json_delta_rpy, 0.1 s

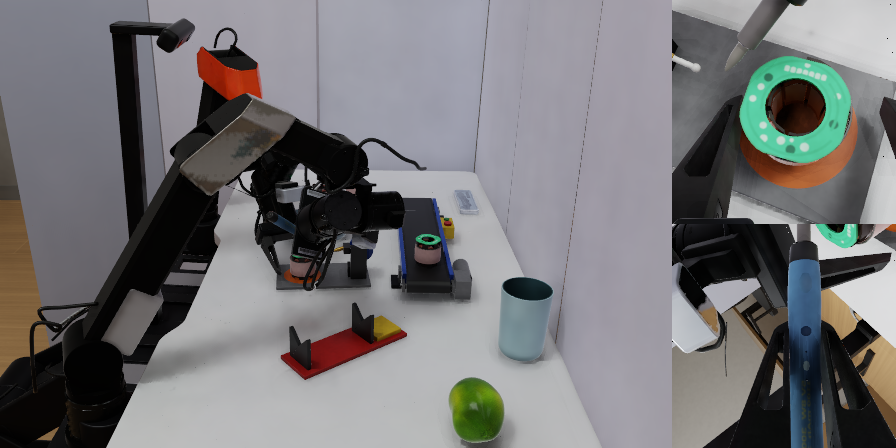R 254 -65 113, -39 76 -51, -13 -60 -79, 15. L 249 -19 29, 35 -73 -58, -90 -43 0, 69. Camera 354 -1099 573, -3 92 -40, 100 4 0

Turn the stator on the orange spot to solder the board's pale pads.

{"right": {"grip": 0.00}, "left": {"position": {"x": -0.1, "y": 0.1, "z": 0.4}, "rotation": {"roll": 0.0, "pitch": -0.1, "yaw": -3.9}}}
